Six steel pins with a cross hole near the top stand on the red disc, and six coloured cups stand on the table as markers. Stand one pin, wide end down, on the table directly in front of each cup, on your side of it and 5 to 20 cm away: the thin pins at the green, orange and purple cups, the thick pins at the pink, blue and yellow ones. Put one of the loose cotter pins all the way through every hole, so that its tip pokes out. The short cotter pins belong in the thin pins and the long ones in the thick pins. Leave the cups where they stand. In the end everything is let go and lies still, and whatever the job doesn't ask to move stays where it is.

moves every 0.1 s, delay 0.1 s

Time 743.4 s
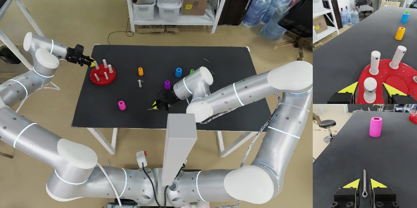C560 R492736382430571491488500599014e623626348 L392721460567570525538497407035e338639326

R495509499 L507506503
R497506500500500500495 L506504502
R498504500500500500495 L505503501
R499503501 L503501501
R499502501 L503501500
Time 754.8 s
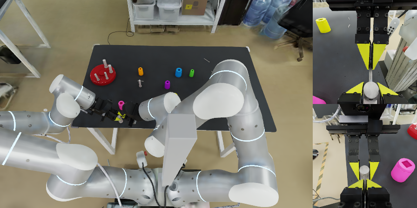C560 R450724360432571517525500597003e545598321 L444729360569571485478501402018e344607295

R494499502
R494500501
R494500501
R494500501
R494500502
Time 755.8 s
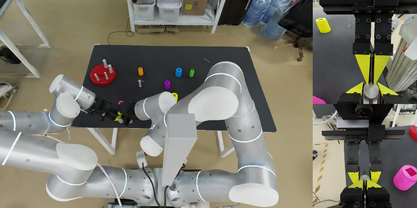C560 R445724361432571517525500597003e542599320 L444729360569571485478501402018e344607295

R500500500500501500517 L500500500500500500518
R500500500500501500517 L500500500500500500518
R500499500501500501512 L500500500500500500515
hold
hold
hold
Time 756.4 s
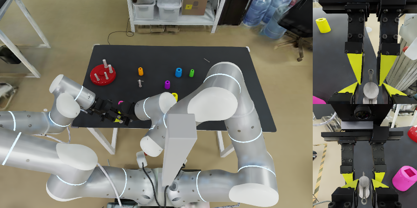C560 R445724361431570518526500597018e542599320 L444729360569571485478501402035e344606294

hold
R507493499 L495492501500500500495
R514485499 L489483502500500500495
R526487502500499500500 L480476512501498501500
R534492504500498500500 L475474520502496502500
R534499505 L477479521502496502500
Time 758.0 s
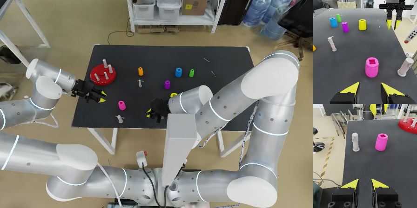C560 R487724363431571511515499599018e585597333 L420716388571570501501500400031e347602289

R537499507 L475498534500491501500
R540500508500500502500 L474498534501492500500
R542503506 L474498533501492500500
R543504508499500500500 L474498533500492500500
R542504508 L475497533500492500500
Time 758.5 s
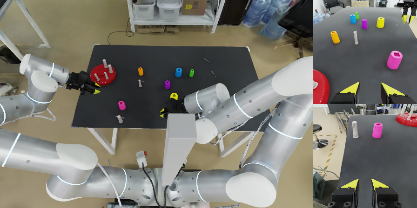C560 R505726364430571508510499599018e610600333 L410716403570571510514500401031e345606293

R542502510499500501500 L474497533501492500500
R543503508 L474497533501492500500
R540502510500501501500 L477498530500492500500
R536502508 L478498529501493501500
R531501507500500501500 L481498525501494501500
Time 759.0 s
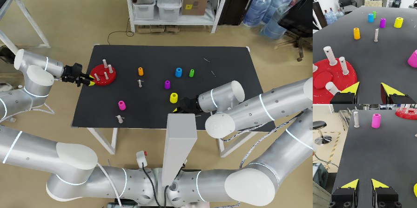C560 R523728366430571505507500600018e634605324 L400715417568571519527500404031e343609298

R527501506 L483498522500495500500
R518498507e516501485 L489498514500497500500
R514498506e509498487 L491498512501497500500e502500505
R509496506 L492498511501497500500e502499505
R511497506501500501500 L491499511500497501500
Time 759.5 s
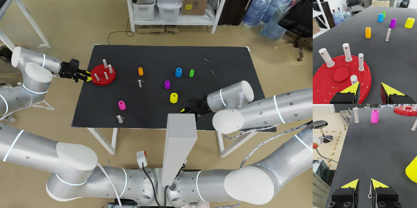C560 R533729366430571504506500600018e645608316 L395714425567571523533500406031e342612301

R511500505 L491499510
R509499505 L493499509501498500500
R506499504e501497495 L495499505
R505499503500500500500e499496495 L496499504
R504497505 L496499505500498500500
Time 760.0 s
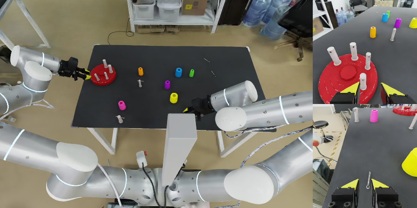C560 R537730367429570504506501600018e648609313 L392714428566571525535501406031e342612303

R505498505 L495499506
R506499504 L495499506
R506500502 L495498506
R504499503 L496498504
R502499502 L498498503
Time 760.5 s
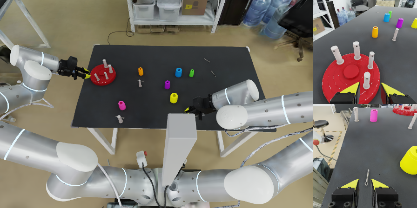C560 R539730368429571504505500600018e649608311 L391714430566571526537500407031e342613304

R501499502 L499499502
R501499502 L499499502
R501499502 L498499502
R501499502 L498499502
L499499501
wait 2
R494506500 L507507504501499500500
R488512501 L514514507502498499500
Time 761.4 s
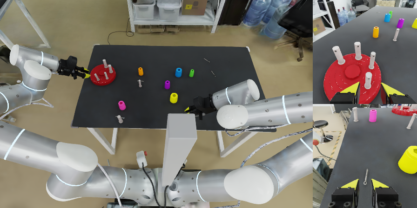C560 R539729368429570504506500600018e649608312 L390714431565571527538501407031e342613304

R483518499 L522520505502500498500
R481520498 L524522504
R484518497 L519517503501500499500
R488515497 L515513502
R492511499 L511509500
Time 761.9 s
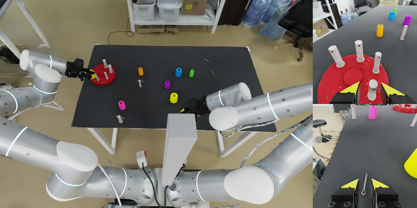C560 R532736369429570505506500600018e642611323 L397721434565569531539505408031e340618309

R495508500e487500511 L507508501
R497506500500500500491e490498507 L504505501
R495502501500500500491 L503504501
R500500500 L500500500
R500500500500500500505 L500500500
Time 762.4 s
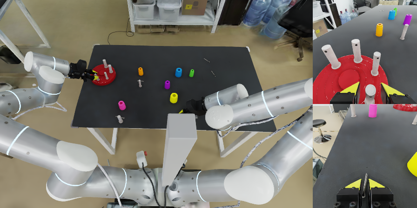C560 R531738369429570505506500600009e639611327 L400724435566569531539504408031e340620312

R501499501500500500506
hold
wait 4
R499501500
R499502499500500500495
R498502499500500499495 L500500500
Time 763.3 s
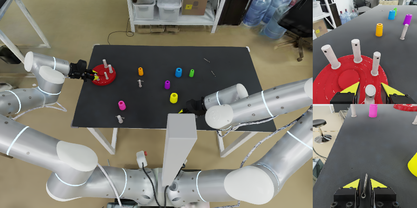C560 R531738369429570504506500600013e639611327 L400724435566569531539504408031e340620312

R498502499
R499501498
R500501498
R500501498
R500501498499500500492 L500500500500500499469
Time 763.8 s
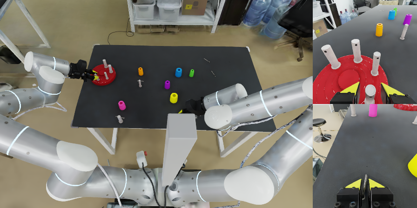C560 R530738370430571505506500600009e637611328 L400724435566569531539504408031e340620312

R500501498499500500492 L500500500500500499469
L500501500500500500483
R500500499 L500501500500500500488
L500501500500500500488
L500501500500500500488
R500497499 L500497500
R500494499 L500493500
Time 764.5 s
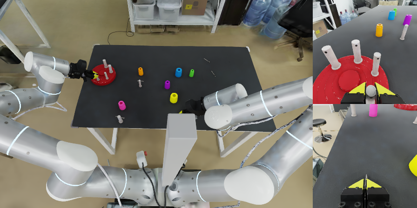C560 R530738369430571504506501600002e637610327 L400724435566569531539504408013e340620311

R500487501e498487488 L500482500
R500481502e498482483 L501473500
R498474507 L500470501
R498475507503500501499 L500472502
R500485504 L500482502
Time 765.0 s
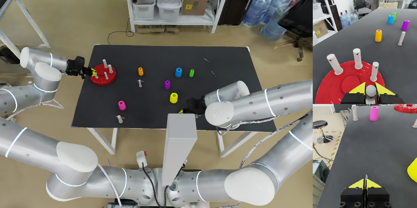C560 R530732368429571503506502600002e637606322 L400716434566569530539503408013e341616308

R500493502 L500490502
R500498500 L500496501
L501498501
L501498501
L501498501
L501498501
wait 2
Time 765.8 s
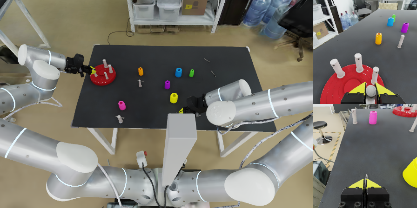C560 R530730369429570504506500600002e638604319 L400712435566569531539504408013e342614307

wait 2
R500499504 L511501495500501500490
R501498507500499500499 L522502491499502500490
R501496509500498500499 L534504486499504500490
R502496511 L538504485500505500490
R502496511501499500499 L538506484499505499490
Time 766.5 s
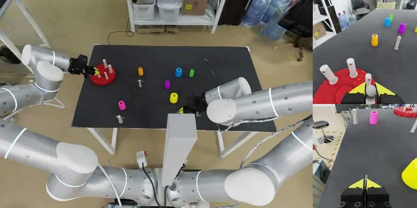C560 R530729370429571503504501600002e639604319 L407712432566569529537505407013e342614307

R502497510 L539506484499505499490
R502497511500499500499e498497498 L539506484499504500490
R502497511500498500499e498497499 L542506483499505500490
R500495512 L531505487499504499490
R500495512 L529505487499504499490
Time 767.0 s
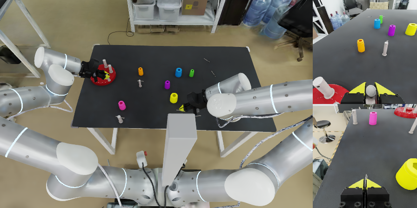C560 R531728374429571500501501600002e639604318 L424714425568569525530504405013e343614310

R501496510500498500499 L532505486499503500490
R502496512 L540506483499505500490
R502496512501499500499 L531506486499504499490
R501497510 L529506487499503499490
R501497510500498500499 L532506486499504500490
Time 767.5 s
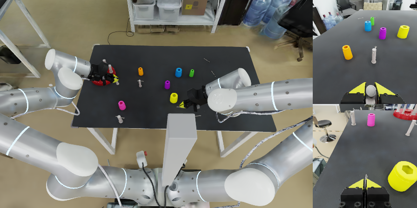C560 R532726378429571499499500600002e639604317 L436715420569570521526504403013e344616313

R501496512 L541506482499506500490
R501497511 L529505487499504499490
R499497509500499500499 L528505486499503499490
R499498508500498500499 L532506486499503500490
R498497511500498500499 L541506481499505500490
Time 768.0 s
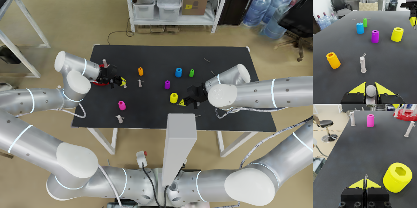C560 R532725381430571497496500600002e640604318 L450717414569570517521504402013e346617318

R498498507 L530505485499504500490
R497498506 L528506486498504500490
R495499505500499500499 L531506486499504500490
R494499506 L538506484499505499490
R495499505 L528505486499504499490
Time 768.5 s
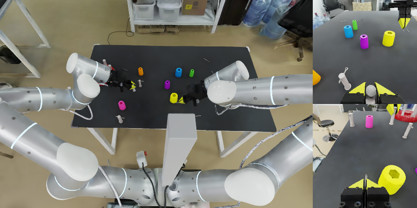C560 R531724385430571495494500600002e639604319 L466718407570570512514503401013e349619326

R495499502 L528506486499504500490
R493499501 L532506486499503500490
R492499501 L539506482499505500490
R494499501 L528506485499504500490
R495499501 L528506486499504500490
